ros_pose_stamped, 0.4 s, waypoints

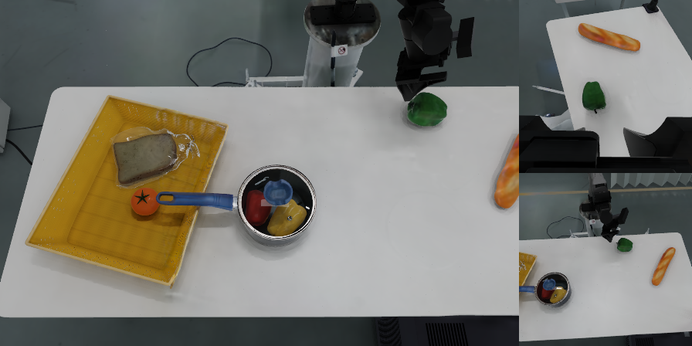R 378 74 128, 29 45 -84, 91 -41 10, 74. Camera 904 -319 853, -40 3 -91, 6 100 0
pose: {position: {x: 0.3783, y: 0.0736, z: 0.1284}, orientation: {x: -0.799, y: -0.532, z: -0.258, w: 0.110}}
gripper: {position: 0.0740}

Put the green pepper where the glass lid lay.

pose: {position: {x: 0.3751, y: 0.1295, z: 0.1022}, orientation: {x: -0.741, y: -0.618, z: -0.233, w: 0.122}}
